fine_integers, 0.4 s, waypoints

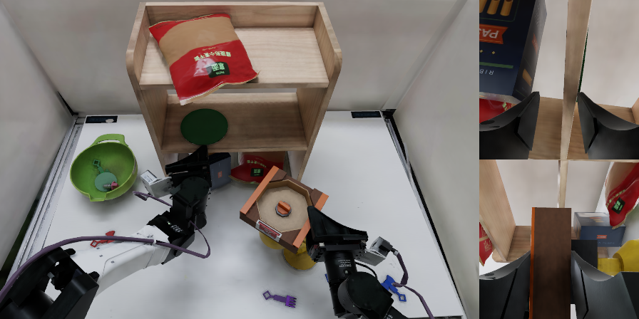R 265 -160 230, 100 2 -1, -1 -1 -100, 40. L 440 93 198, 97 16 -15, 15 3 99, 43. Camera 0 11 831, 56 -2 -83, -1 -100 2
26478,-16044,22999,-12368,11901,-11977,3989,44023,9338,19818,12277,14538,12421,4344

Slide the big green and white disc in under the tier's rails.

26512,-16205,23052,-12358,11876,-11964,0,46052,9264,19528,12434,14399,12411,4404
